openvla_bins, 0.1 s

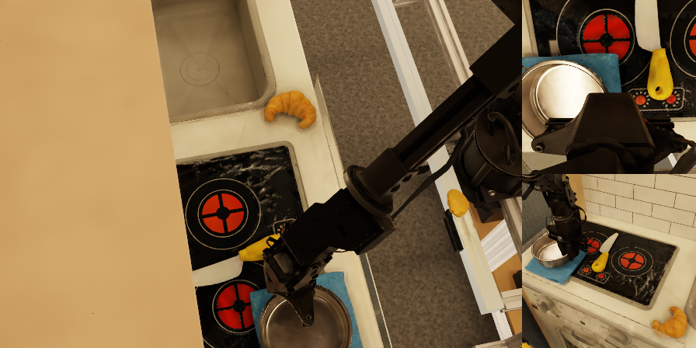R 40 124 671, -1 41 91, -16 -90 41, 7. Camera 700, 0 -41 -91

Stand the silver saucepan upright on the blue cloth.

128 128 128 128 128 128 0
